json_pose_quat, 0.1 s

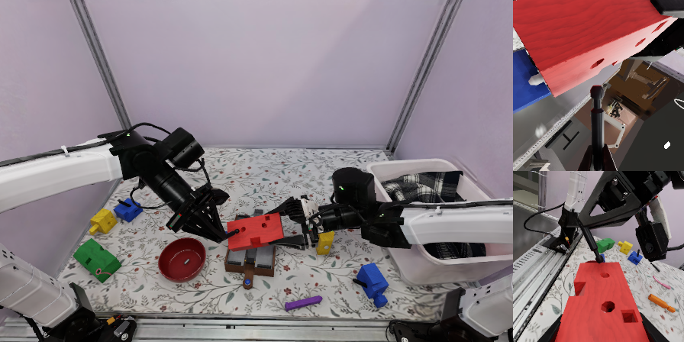R 156 -18 209, -6 97 -23, 93 14 35, 60. L 109 90 248, -47 -73 -50, 13 -62 78, 9. Camera -172 9 649, 77 2 -64, 2 -100 -1
{"right": {"position": [0.156, -0.018, 0.209], "rotation": [0.369, -0.423, -0.659, -0.501], "gripper": 0.060}, "left": {"position": [0.109, 0.090, 0.248], "rotation": [0.436, 0.863, -0.051, -0.249], "gripper": 0.009}}

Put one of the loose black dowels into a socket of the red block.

{"right": {"position": [0.157, -0.017, 0.212], "rotation": [0.368, -0.422, -0.659, -0.503], "gripper": 0.020}, "left": {"position": [0.115, 0.084, 0.245], "rotation": [0.435, 0.863, -0.060, -0.250], "gripper": 0.000}}
